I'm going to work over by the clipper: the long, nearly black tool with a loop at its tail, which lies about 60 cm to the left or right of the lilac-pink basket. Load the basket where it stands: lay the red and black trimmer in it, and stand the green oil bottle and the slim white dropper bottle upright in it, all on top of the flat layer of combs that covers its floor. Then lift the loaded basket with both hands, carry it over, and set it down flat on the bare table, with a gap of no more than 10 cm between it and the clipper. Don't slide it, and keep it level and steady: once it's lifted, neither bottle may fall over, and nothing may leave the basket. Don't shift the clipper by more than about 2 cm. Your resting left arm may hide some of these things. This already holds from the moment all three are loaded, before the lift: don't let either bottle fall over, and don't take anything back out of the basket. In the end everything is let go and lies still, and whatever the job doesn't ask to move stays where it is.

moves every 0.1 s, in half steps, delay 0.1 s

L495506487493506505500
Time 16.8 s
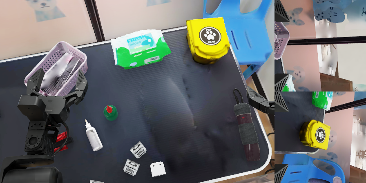C571 R590660317471561574593500537108e597645192 L441655328501522598600502498108e442651179

L488510473488512508500
L473516445476522517487e405462467
L466526423466530523487e379444463
L456526411461536530479
L455530404456540531485
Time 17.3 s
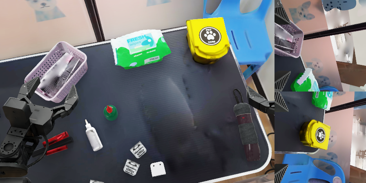C571 R590660317471561574593500537108e597645192 L436662312518547586595513473094e423641174

L453526406456540533482
L454528408456540533488
L454530408456542531483
L453532408454542531488
L451536405454540533482
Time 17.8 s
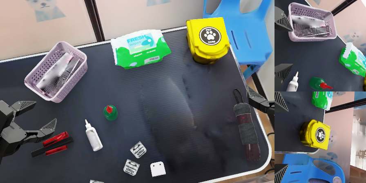C571 R590660317471561574593500537108e597645192 L427669290527579555575519436072e398620174

L453536406454540533487
L459534407457538528482
L460532411460534526488
L470526432469524518489
L481518455481516512494
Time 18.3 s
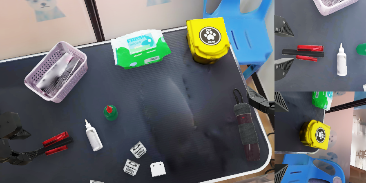C571 R590660317471561574593500537108e597645192 L415677266514598510543503410048e386599181

L488508479490508506500
L499502494
hold
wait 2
L498516500
L498530502
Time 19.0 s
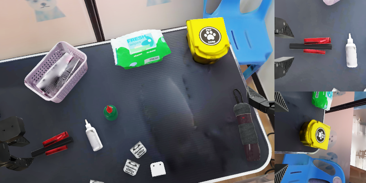C571 R590660317471561574593500537108e597645192 L414679263512599506540501408045e385597183

L500554502500502500500
L501570504
L502566500
L502554498
L502542500
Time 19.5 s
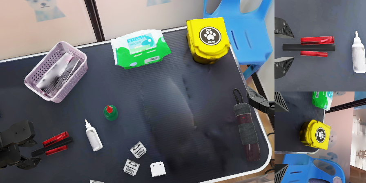C571 R590660317471561574593500537108e597645192 L414694264512599507539501408045e384596188

L500534500
L500518502500502500460
L500506500498502500460
L500500502500500500466
L500500502500500500481
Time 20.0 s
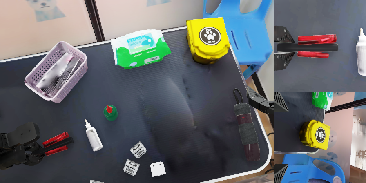C571 R590660317471561574593500537108e597645192 L414698264512599505538500408020e383596191

L500500502500500500481
L500500502500500500481
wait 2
L500484502
L500466502
L501436513502496500490
L503414523502492500490
L505410562502484500490
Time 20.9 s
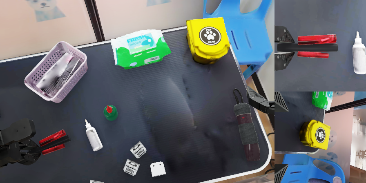C571 R590660317471561574593500537108e597645192 L414687266512599505541500409020e383594193

L504416593502478500490
L496436612503474503490
L492466576503482503490
L486474583501480504490
L498488555500482500490
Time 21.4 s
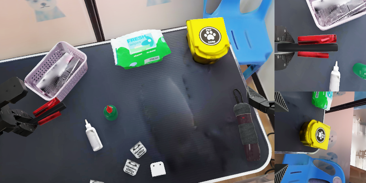C571 R590660317471561574593500537108e597645192 L416675286512599507559498419020e382582213

L489474588503478505490
L500478602498468500490
L494468638502466502490
L496474632500464500490
L495500616500468502490
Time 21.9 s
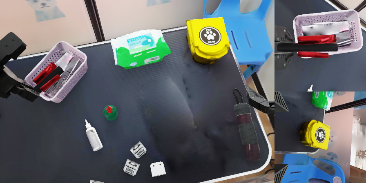C571 R590660317471561574593500537108e597645192 L416668311509599510576500435020e388570235

L496522602502472502490
L496538554500482500490
L497540522500492500490
L498528502
L504510501
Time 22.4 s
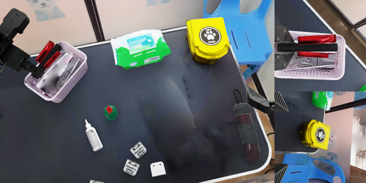C571 R590660317471561574593500537108e597645192 L415674328506599512586501449020e398572251

hold
hold
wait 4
L500512500
L500524500
L500542498
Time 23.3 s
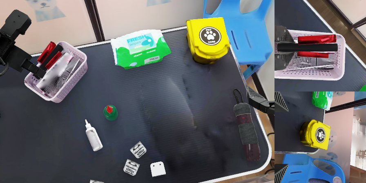C571 R590660317471561574593500537108e597645192 L415675328506599512586501449020e398573251

L500554498
L499556496
L497552495
L497538497
L497526497
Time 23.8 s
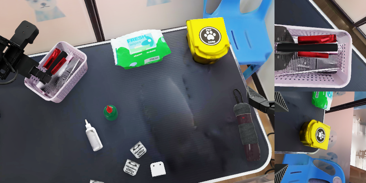C571 R590660317471561574593500537108e597645192 L416688328506599512586501449020e399579254

L498512500500500500514
L498506500500502500509
L496502499500502500507
L497502497
L497502497
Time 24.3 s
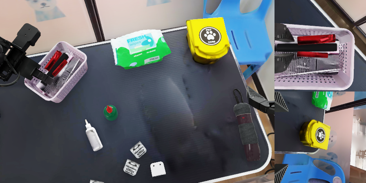C571 R590660317471561574593500537108e597645192 L416689328507599512585501448028e399579254

L497502497
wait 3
L500486498
L500472498
L510440494500504500500
L519418490500510500500
L549414480502528498508
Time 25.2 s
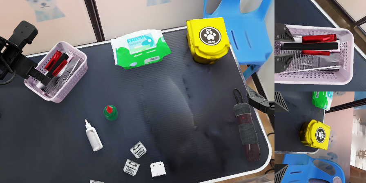C571 R590660317471561574593500537108e597645192 L417680326506599511584500446028e398575251

L575424465502542498508
L599452450501554496515
L610474446503562497512
L616488439500566498517
L615488441500566498512
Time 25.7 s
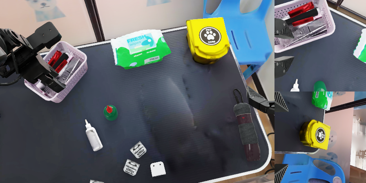C571 R590660317471561574593500537108e597645192 L440669315513599508549500413046e397567248

L615488443500566498516
L613490441500566498511
L602492446500558498514
L590492452500550498510
L565494467500536498509
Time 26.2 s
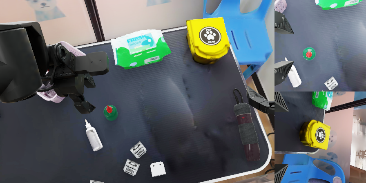C571 R590660317471561574593500537108e597645192 L466667301517599500497500400067e402562252

L544494479500524498505
L519496490500510500500
L510498494
hold
hold
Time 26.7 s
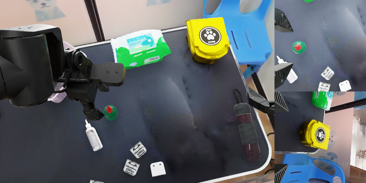C571 R590660317471561574593500537108e597645192 L471666299517598498487501401071e405562255

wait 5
L502518500
L502536500
L505572497
L507596497
L506600491
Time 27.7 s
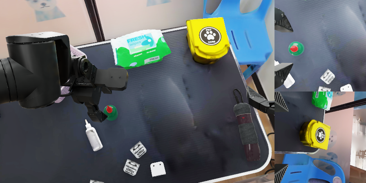C571 R590660317471561574593500537108e597645192 L473675299518598499487502401072e406565258

L504590493
L503568497
L501550496
L500524500500500500460
L498510500500500500460
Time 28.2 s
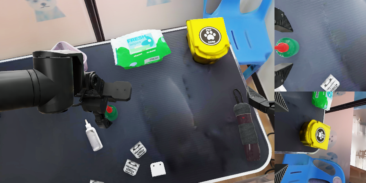C571 R590660317471561574593500537108e597645192 L475693298518598498487501401067e410575263

L498502502500500500460
L498502502500500500460
L498502502500500500460
L498502502500500500460
hold
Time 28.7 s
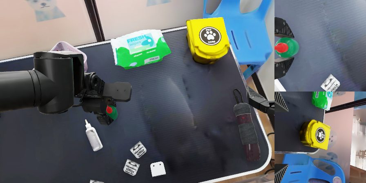C571 R590660317471561574593500537108e597645192 L475693298518598498486501401045e409575263

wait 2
L498486502
L496468501
L479434510500506500490
L465408519500514500490
L430410540504524499490
L403424549502534498490
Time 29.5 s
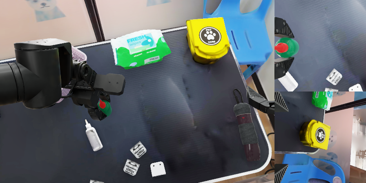C571 R590660317471561574593500537108e597645192 L469680300517598496478500402045e406569259

L381442556502536500490
L378448561502538500490
L376452561502536500490
L378454561502536500490
L390480556502534500490
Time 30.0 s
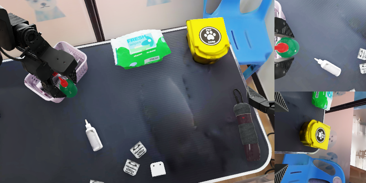C571 R590660317471561574593500537108e597645192 L437665314515598489441500419045e402569254

L398504554502530500490
L438528530500516502490
L474538515500504502490
L499522504
L499506504
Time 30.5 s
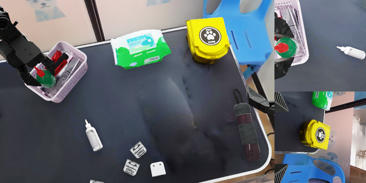C571 R590660317471561574593500537108e597645192 L423669320513598487430500429045e407577261

L501498504
L503498503
L504498501
L504496501
L504498501
L502496502
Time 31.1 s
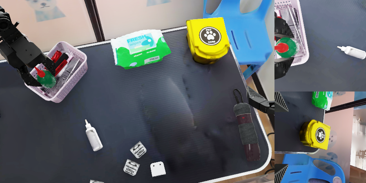C571 R590660317471561574593500537108e597645192 L423670321513598487429500429045e408579262

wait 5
L500512500
L500524500
L498544498
L498556498
L497558497
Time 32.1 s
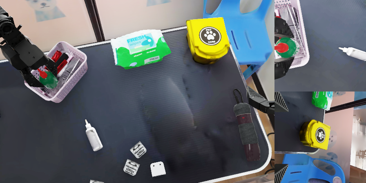C571 R590660317471561574593500537108e597645192 L423675321513598488429501429045e409581263

L497552497
L498538498
L498528498
L498516500500500500514
L498508500500500500513
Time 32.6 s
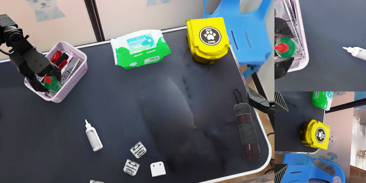C571 R590660317471561574593500537108e597645192 L423684321513598488430500429045e412587265

L500504500500500500511
hold
L500504498
L500504498
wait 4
L498484500
L498466502
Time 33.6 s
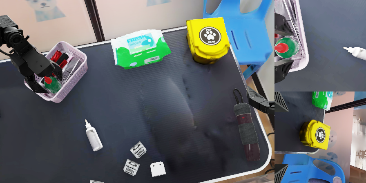C571 R590660317471561574593500537108e597645192 L423684321513598487429500429056e411586264

L508432493497502495500
L519410480493506492500
L548434447483516486500
L577468419472522480500
L589506401468526477500
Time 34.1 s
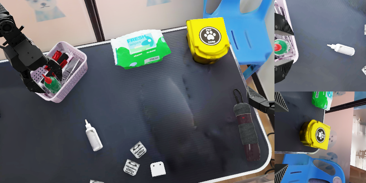C571 R590660317471561574593500537108e597645192 L432669311521594473423499436057e409582263

L592522399469526475500
L584526404468524477500
L576524414471522481500
L554518438480514487500
L536512459488510491500
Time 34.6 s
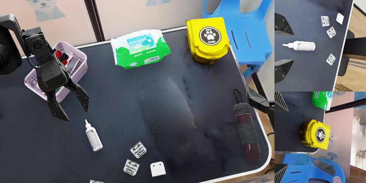C571 R590660317471561574593500537108e597645192 L453675289529580447412500452057e412589265

L514504481493504494500
L506500493
hold
hold
hold
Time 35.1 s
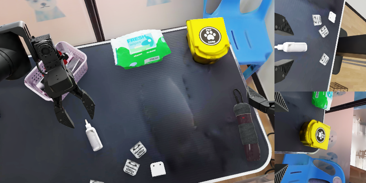C571 R590660317471561574593500537108e597645192 L454675286530577444411500454057e414592266

L503514497
L504528493
L508558481
L512578474500502500500
L513578470
L513568476
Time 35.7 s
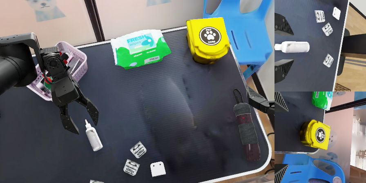C571 R590660317471561574593500537108e597645192 L457690282529577444411501455057e416599266

L509550486
L507536487
L503518495500500500460
L500506498500500500460
L500502502502500500460
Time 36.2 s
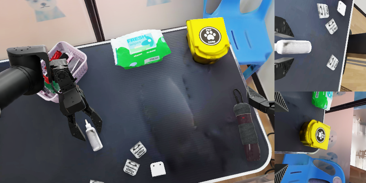C571 R590660317471561574593500537108e597645192 L458698279529577444411500455040e419605266

L500502502502500500468
L500500500500500500468
L500500500500500500468
hold
L500484500
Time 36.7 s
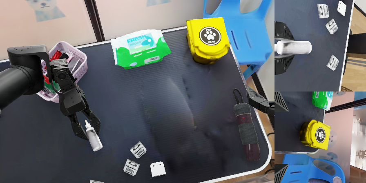C571 R590660317471561574593500537108e597645192 L458698279529578444411501455033e418602266

L500466500
L496430507503498503490
L493406513505496505490
L484396537518490520490
L476402556529484535490
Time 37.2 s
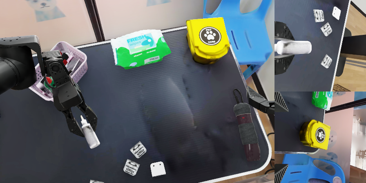C571 R590660317471561574593500537108e597645192 L456682283525583450414495450033e411588263

L471420569538482541490
L468446573541480546490
L466460570540476550490
L467462568540476550490
L469464567540478550490
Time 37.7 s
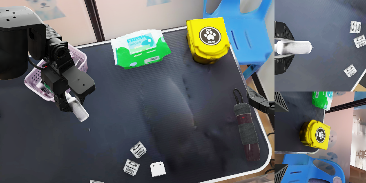C571 R590660317471561574593500537108e597645192 L447669300496598482430484430033e408564259

L468464565540478550490
L468464565538478549490
L467466567538478549490
L466468570540476552490
L467470568540476552490
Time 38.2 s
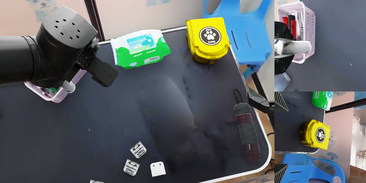C571 R590660317471561574593500537108e597645192 L437659321448584513459489409033e426554266

L468496565535478546490
L468518563532480542490
L478536534517488524490
L491542512506496510490e506564518
L495524505e488538508
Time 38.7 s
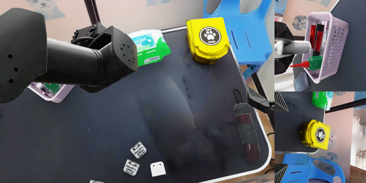C571 R590660317471561574593500537108e597645192 L431662334424561522472501404033e445563276

L499516494
hold
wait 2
L500512500
L500524500
L500542500
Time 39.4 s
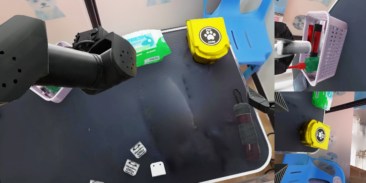C571 R590660317471561574593500537108e597645192 L431665333424562521474501403033e444569277

L500552500e492554507
L500554498e489558504
L499554494
L500538498
L500524500
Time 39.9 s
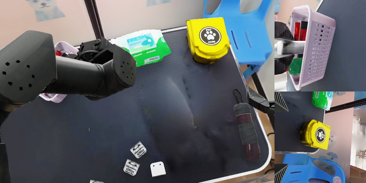C571 R590660317471561574593500537108e597645192 L430678333424562521474500403033e443580278

L502512500500500500514
L502504502500500500514e486518497
L503502503500500500512e486514497
L499506496498498500505
hold
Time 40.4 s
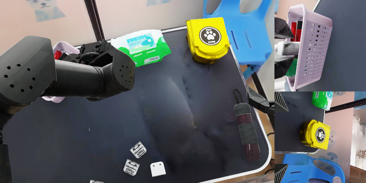C571 R590660317471561574593500537108e597645192 L430679333424561521474501403045e442583278

hold
hold
hold
hold
hold
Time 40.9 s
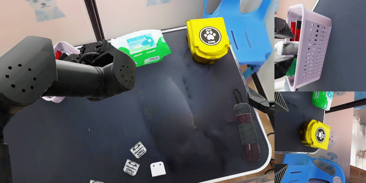C571 R590660317471561574593500537108e597645192 L431679333424561521474500403045e443583278

R483500502500494498500 L504490499
R468500505503490495500 L509478496
R434500510506478489492 L521458496
R403502512509468486492 L530444494
R378504514510460482485e567476523 L530428494501496494500e485454495
R368508514511454480488e578476548 L524422491502492490500e475450491
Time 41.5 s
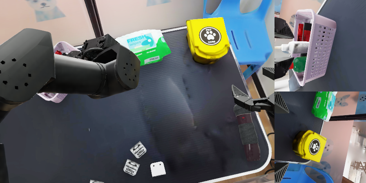C571 R572660320462559571583487554100e604642196 L436668331424562519476500403045e442576278

R364508515511450476485 L510430494504482482500
R365506518513450476489 L501436496505474479500
R361502517513446476485 L475456501506466473500
R365504518514446474489 L462476504509460467500
R366500522516446473486 L450492503508456465495
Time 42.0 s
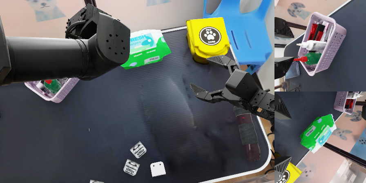C571 R537661324446562557546465582079e618637219 L432655330436577504502507400045e431569274

R366500522518446473490 L452500504508456465495
R366498524518446473486 L450504503508456465494e448512476
R368498522516446473489 L452506504505458466500e454512478
R368496524518446475485 L449500507507458467500
R365494526518446475489 L450504505508456465500
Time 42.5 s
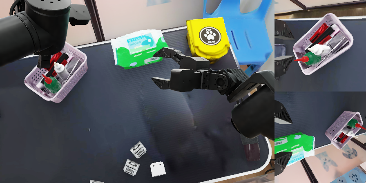C571 R507662328438568539499450586063e614631251 L421656330461592490538506408039e418571268

R367496526516448475485 L450506505508456465495
R367494528517450477490 L450504505505456466495
R369496529517454477485 L450506503505458466494
R369498527515454477490 L450510503507460469500
R378496523513460480487 L454516504506464473500
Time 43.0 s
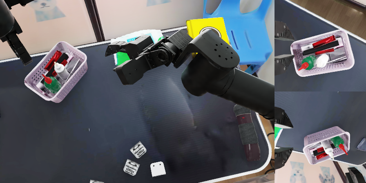C571 R473663333440578520450445567043e590624276 L409657332496599487570494428033e409578263

R394496524512466482491 L460518504504468474500
R424498518509476488492 L473524500501478484500
R450498514506486491495 L482526498502486492500
R480500508503494497500 L496518499501496496500
R493498503 L497506497
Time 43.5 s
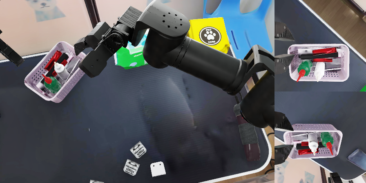C571 R453663337446583513431447549031e566614285 L402661332513599491581484443032e407583261

hold
hold
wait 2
R498512502 L502516498
R496524501 L504530499
R490550498 L505550495
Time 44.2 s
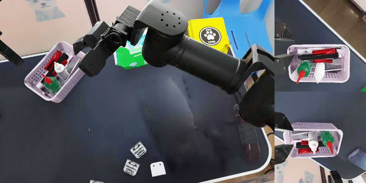C571 R452664338445583513431447548031e565614285 L402663332514599491581484443032e407584261

R484568497 L507560495
R484572497e470502496 L508566493
R484566499e468496497 L507564495
R487550503 L507556495
R488540499 L507548497
